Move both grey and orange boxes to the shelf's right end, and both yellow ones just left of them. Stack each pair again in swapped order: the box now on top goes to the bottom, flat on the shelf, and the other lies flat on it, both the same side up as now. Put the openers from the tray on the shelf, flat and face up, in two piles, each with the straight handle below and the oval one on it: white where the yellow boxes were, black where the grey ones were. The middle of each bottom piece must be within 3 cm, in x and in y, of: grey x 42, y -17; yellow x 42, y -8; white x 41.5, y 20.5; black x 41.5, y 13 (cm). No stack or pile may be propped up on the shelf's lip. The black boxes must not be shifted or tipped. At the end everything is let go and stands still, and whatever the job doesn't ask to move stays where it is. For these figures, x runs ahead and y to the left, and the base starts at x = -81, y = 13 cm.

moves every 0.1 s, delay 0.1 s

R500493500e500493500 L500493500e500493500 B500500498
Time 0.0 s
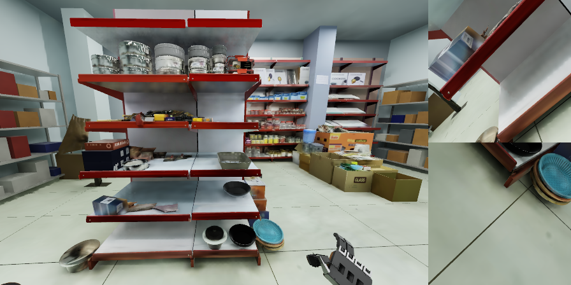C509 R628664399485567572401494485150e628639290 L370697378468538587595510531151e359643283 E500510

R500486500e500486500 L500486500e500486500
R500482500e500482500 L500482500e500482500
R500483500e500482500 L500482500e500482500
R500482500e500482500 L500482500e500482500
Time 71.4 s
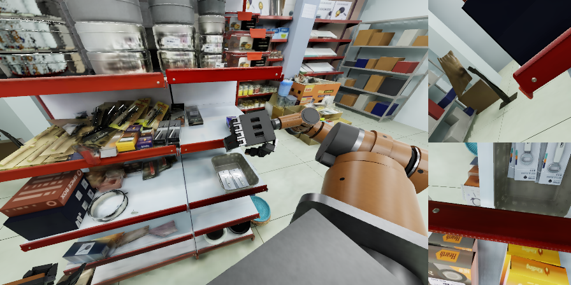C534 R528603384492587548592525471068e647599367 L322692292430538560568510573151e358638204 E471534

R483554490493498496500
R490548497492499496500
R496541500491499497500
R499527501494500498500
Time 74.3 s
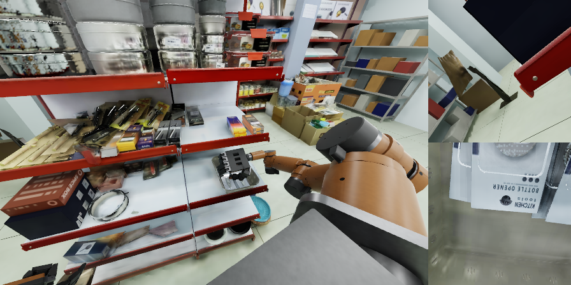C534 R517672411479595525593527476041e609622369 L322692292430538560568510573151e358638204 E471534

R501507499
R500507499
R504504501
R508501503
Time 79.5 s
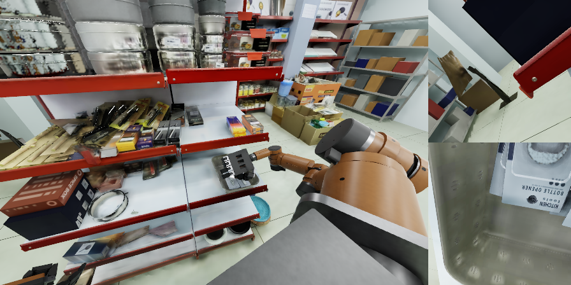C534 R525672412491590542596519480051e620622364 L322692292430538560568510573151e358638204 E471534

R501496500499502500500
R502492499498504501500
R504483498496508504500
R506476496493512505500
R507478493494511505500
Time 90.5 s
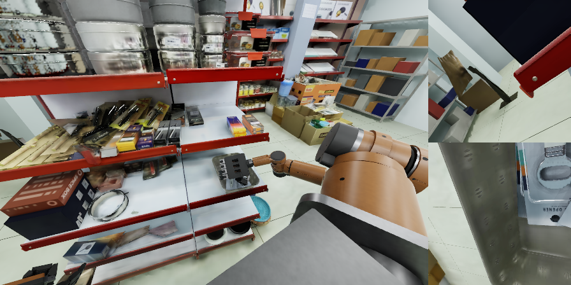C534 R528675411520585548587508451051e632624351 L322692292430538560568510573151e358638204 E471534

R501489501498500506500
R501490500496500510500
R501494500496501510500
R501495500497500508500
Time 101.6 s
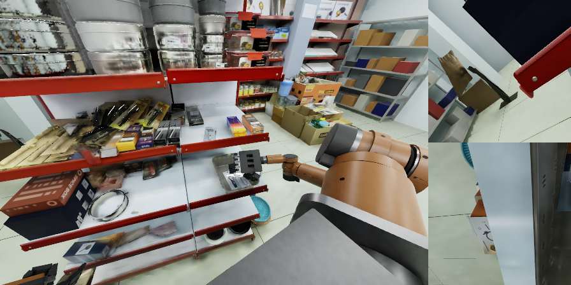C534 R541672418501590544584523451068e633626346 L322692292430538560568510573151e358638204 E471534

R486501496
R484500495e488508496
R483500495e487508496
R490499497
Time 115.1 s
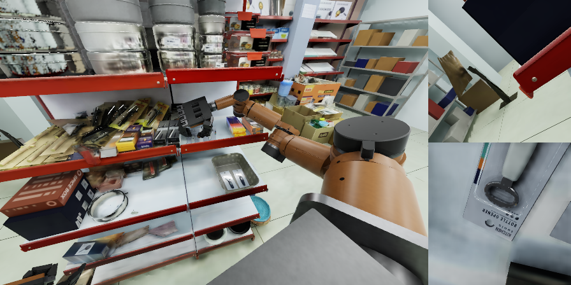C534 R472600417504593536595508470041e582585394 L322692292430538560568510573151e358638204 E471534

R500496500500500501500
R500493500500500503500
R501485500500500506500
R501480500499500508500
R501484500499500506500
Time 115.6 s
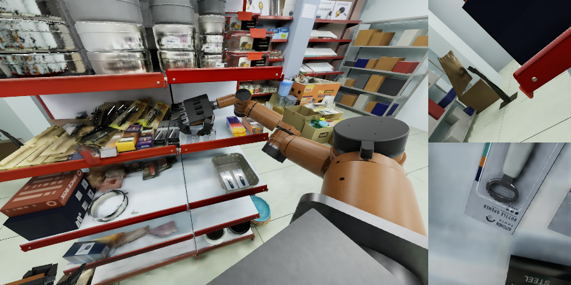C534 R472596417499593536595512471041e583586394 L322692292430538560568510573151e358638204 E471534

R501490500500500504500
R506495503501501502527
R512499506501503500527
R526500513502506500508
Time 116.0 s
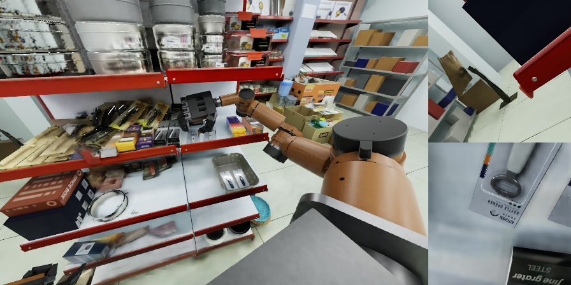C534 R473592417493593536594519470059e585587394 L322692292430538560568510573151e358638204 E471534

R538500518504509501500
R541500520505510501500
R541500520504510500500
R530504515503507498500
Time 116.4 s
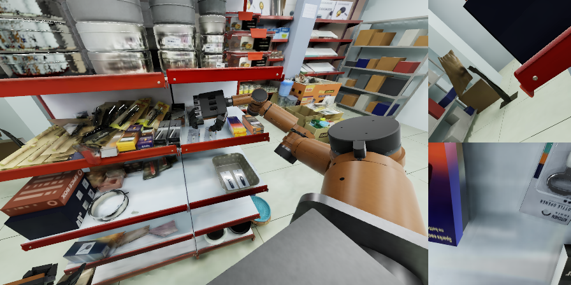C534 R489591425497591541588521459067e601589394 L322692292430538560568510573151e358638204 E471534

R520507510502504496500
R509508504500502494500
R502509501500501494500
R499504501500500497500
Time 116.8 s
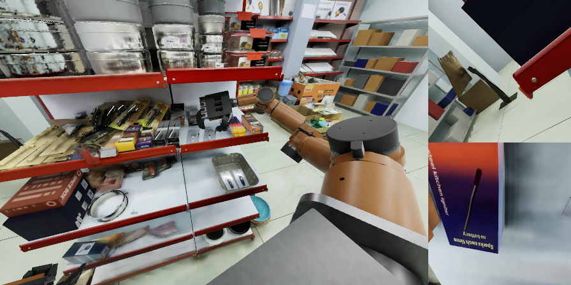C534 R496594428505590543587517454067e608588394 L322692292430538560568510573151e358638204 E471534

hold
hold
hold
hold
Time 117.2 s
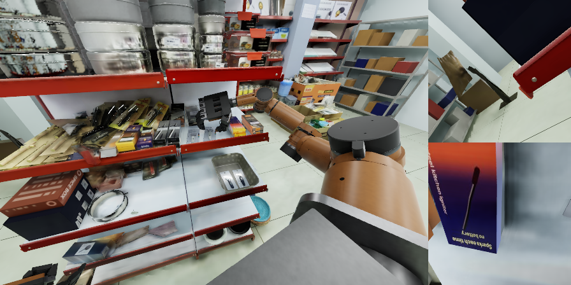C534 R496595429507590543588515454067e607587394 L322692292430538560568510573151e358638204 E471534

R500504500500501500500
R501508500500502500500
R501511500
R500511500
R500510499
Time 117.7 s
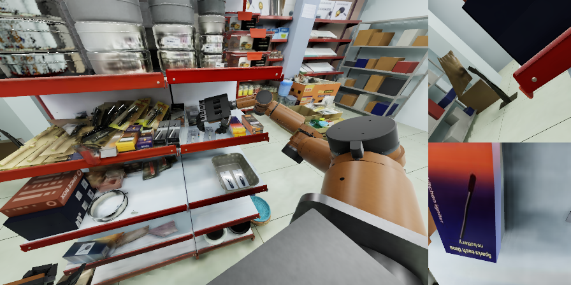C534 R496598429508590543587515453067e608589393 L322692292430538560568510573151e358638204 E471534

R500509500
R500505500
hold
R500500500500501500483
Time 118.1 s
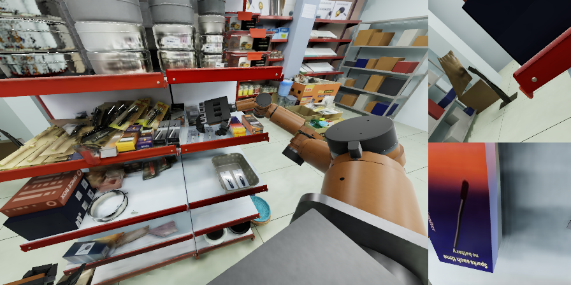C534 R496601429508590543587515453067e609590393 L322692292430538560568510573151e358638204 E471534

R500500500500501500483
hold
hold
hold
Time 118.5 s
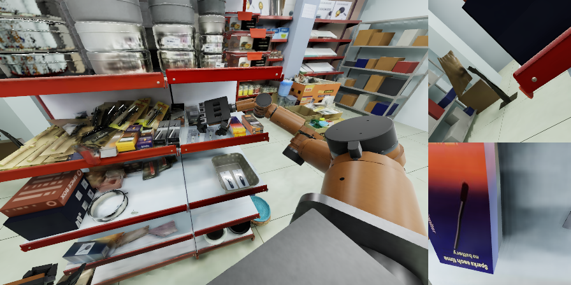C534 R496601429508590543586515452051e609590393 L322692292430538560568510573151e358638204 E471534

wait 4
R500496500
R500492500
R500491500
R500491500
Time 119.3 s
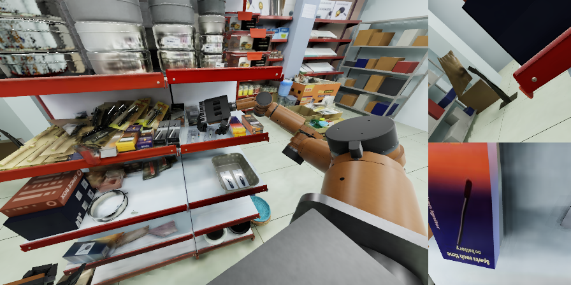C534 R496599428508590542586515452051e608589393 L322692292430538560568510573151e358638204 E471534

R500494500
R500498500
hold
hold
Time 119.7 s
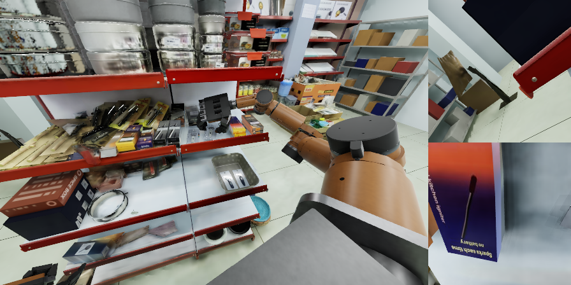C534 R496597428508590543586515452051e608588394 L322692292430538560568510573151e358638204 E471534

R498495500
R496490499500500501500
R489490497501498502500
R483491495500496501500
R474495491500492501500
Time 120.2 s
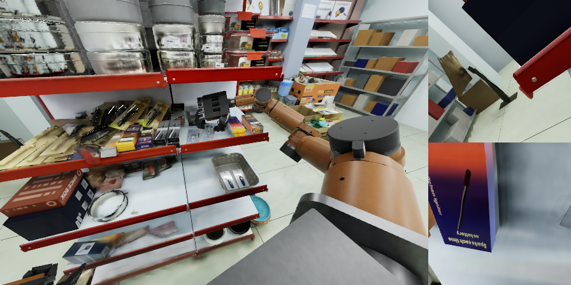C534 R493594428506590543587516454051e604587394 L322692292430538560568510573151e358638204 E471534

R466497490500490501500
R467499489499491500500
R471499490500492500500
R479504493500495499500
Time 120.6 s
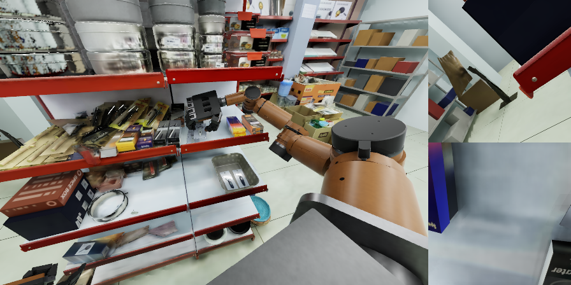C534 R480593424500590544592517466051e592586395 L322692292430538560568510573151e358638204 E471534

R486509495499497497500
R493510498
R498508499
R500505499
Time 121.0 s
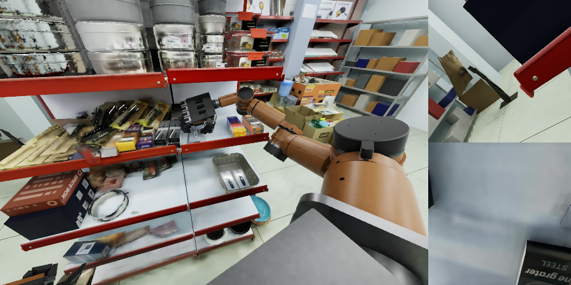C534 R475596422501590543594514469051e586585395 L322692292430538560568510573151e358638204 E471534

hold
R500500500500500500517
R500500500500500500517
R500500500500500500505
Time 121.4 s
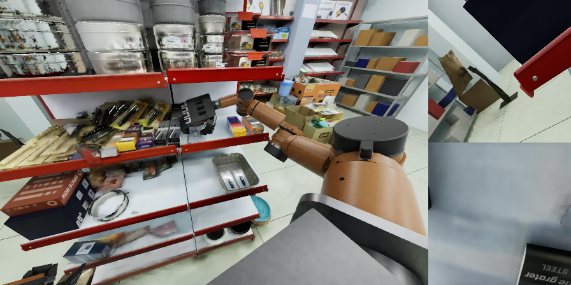C534 R475597422501590543594514469065e586586395 L322692292430538560568510573151e358638204 E471534

hold
hold
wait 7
R500496500
R500493500500500501500
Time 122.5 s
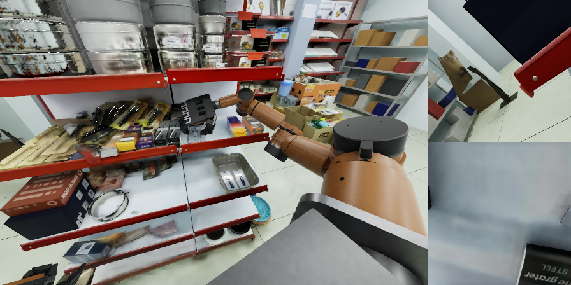C534 R475597422501590543594514469068e586586395 L322692292430538560568510573151e358638204 E471534

R500492501
R500492500500500501500
R504495495501501501500
R509497490
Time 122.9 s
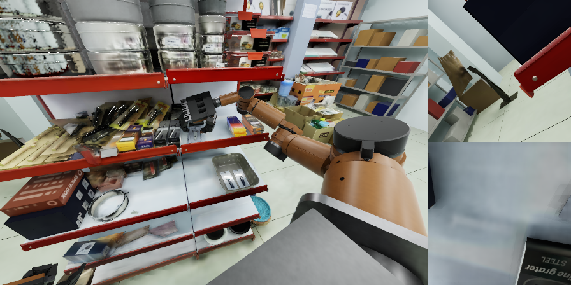C534 R475594422500590543594515469068e586585395 L322692292430538560568510573151e358638204 E471534

R521498479501500502500
R530497469502500503500
R539497460502501502500
R544496454503501502500
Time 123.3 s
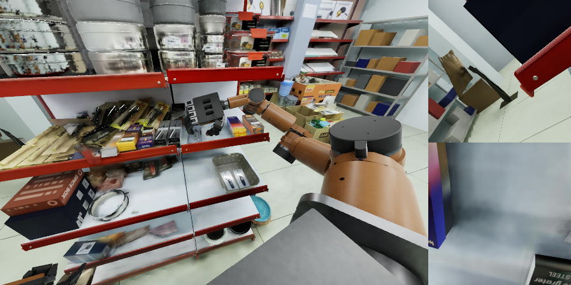C534 R485592410497590544593519468068e600589394 L322692292430538560568510573151e358638204 E471534

R545497453504500503500
R545497453503500503500e555502484
R543506459
R540515466502500501500
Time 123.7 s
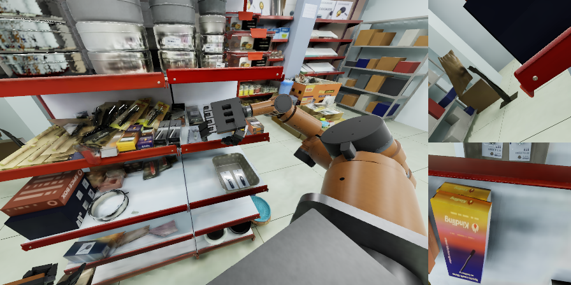C534 R502590392494588547592524469068e621590389 L322692292430538560568510573151e358638204 E471534

R535532476501499499500
R530545485499497498500
R524555491495497497500
R519562495492498496500
